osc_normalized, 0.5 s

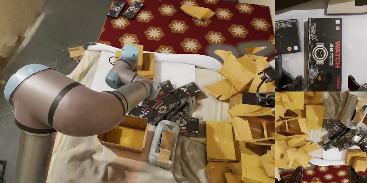R 370 -298 472, 49 -1 -87, -1 100 -1, 87. L 654 100 -17, 0 4 -100, 45 89 4, 87. Camera 113 15 940, 48 3 -88, 7 -100 0

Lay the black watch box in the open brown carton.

[0.000, 0.000, 0.000, 0.000, 0.000, 0.000, -0.99, -0.001, 0.008, -0.040, 0.000, 0.000, 0.000, -0.99]
